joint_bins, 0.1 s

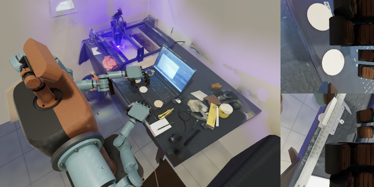R joints 116 -107 -3 37 -83 -62 -56, 392 35 39, 11 10 -99, -99 6 -11, 54, tips -74 -70 111, -85 -134 118, -62 -147 116, -14 -82 62, 5 -92 53. L joints -99 -78 -62 86 -149 0 -43, 514 176 96, -1 -9 -100, 100 -9 0, 51, tips -74 74 108, -81 135 115, -57 147 113, -12 82 61, 8 92 53. Camera 57 -418 977, 36 49 -79, 80 -60 0

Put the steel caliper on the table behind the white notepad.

128 125 124 116 127 127 139 97 128 128 128 128 128 128 128 128 128 128 128 128 128 128 128 128 128 128 128 128 128 128 93 128 128 128 128 128 128 128 128 128 128 128 128 128 128 128
